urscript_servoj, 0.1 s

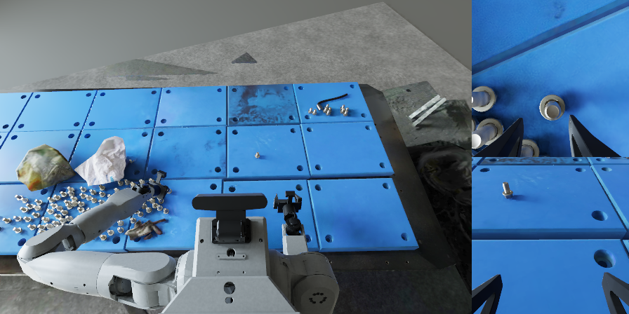R joints 31 -4 -3 125 -5 -27 0, 442 -254 159, 92 0 -40, 0 -100 0, 89. L joints 45 80 -80 -106 77 27 -6, 507 392 116, 48 -22 -85, -41 -91 0, 39. Camera -90 -26 1371, 54 2 -84, 0 -100 -2
servoj([0.5435, -0.0777, -0.0605, 2.1802, -0.0892, -0.4774, 0.0067]) # right
rq_move(3) # right
servoj([0.7812, 1.3914, -1.4014, -1.8456, 1.3390, 0.4721, -0.1055]) # left
rq_move(144) # left

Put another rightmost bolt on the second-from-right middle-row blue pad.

servoj([0.5409, -0.0796, -0.0645, 2.1782, -0.0919, -0.4783, 0.0094]) # right
servoj([0.7778, 1.3469, -1.4070, -1.8048, 1.3229, 0.4733, -0.1014]) # left
rq_move(143) # left
